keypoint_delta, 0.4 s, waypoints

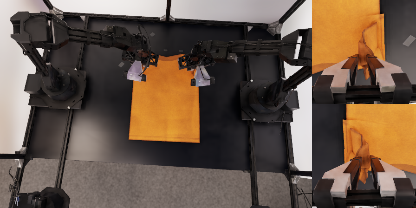R 175 849 398, 1 99 14, -99 2 -13, 12. L -56 848 413, -1 99 12, -98 -3 18, 12. Camera 928, 1 97 26, 100 -1 0

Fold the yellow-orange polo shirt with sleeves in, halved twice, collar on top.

R492513504486502494511501496 L508514499513501494490500497
